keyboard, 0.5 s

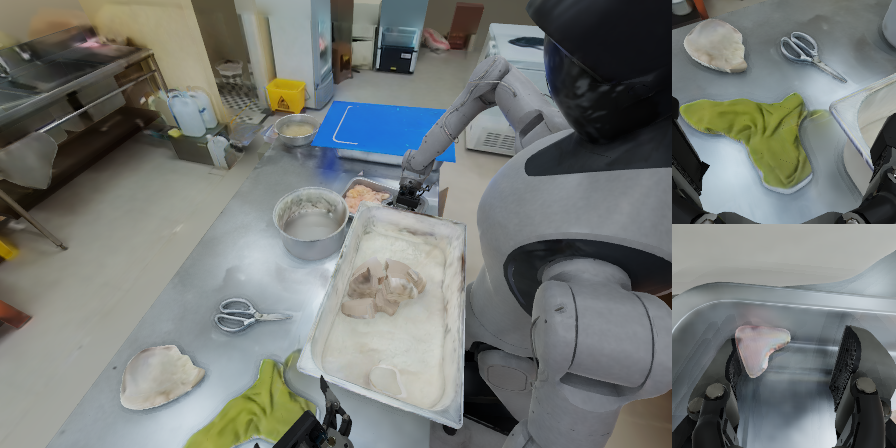R 202 751 650, -35 62 -70, -92 -6 40, 68. L -75 539 80, -68 29 67, 70 -2 72, 121. Camera 773, 0 75 67, 100 0 0

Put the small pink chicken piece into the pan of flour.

R> a12 r2 w6 i1 j1 x23
